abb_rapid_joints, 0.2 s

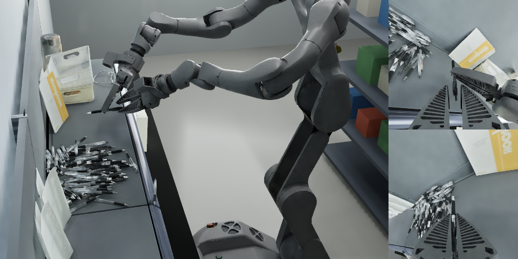R joints -31 -24 -20 -69 92 -55 -27, 608 -77 105, 58 51 -63, -1 -78 -63, 8. L joints 7 41 90 -103 -125 -13 33, 548 -59 116, 70 -46 -54, 0 -77 64, 28. Base. Camera 688 1753 1069, -19 -84 -50, -97 22 0
T_ROB_R: MoveAbsJ [-30.5,-23.7,-20.2,-69.4,92.0,-55.2,-27.2], vmax, fine, tool0;
T_ROB_R: g_MoveTo 8.0;
T_ROB_L: MoveAbsJ [6.9,40.9,90.3,-102.9,-124.6,-12.7,33.4], vmax, fine, tool0;
T_ROB_L: g_MoveTo 28.3;
Set_base [0.0,0.0,0.0];

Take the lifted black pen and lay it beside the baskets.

T_ROB_R: MoveAbsJ [-28.6,-25.3,-22.8,-69.1,88.3,-56.2,-27.7], vmax, fine, tool0;
T_ROB_R: g_MoveTo 1.7;
T_ROB_L: MoveAbsJ [6.0,47.3,90.3,-109.7,-124.4,-11.4,34.4], vmax, fine, tool0;
T_ROB_L: g_MoveTo 30.4;
Set_base [-0.2,0.0,0.0];
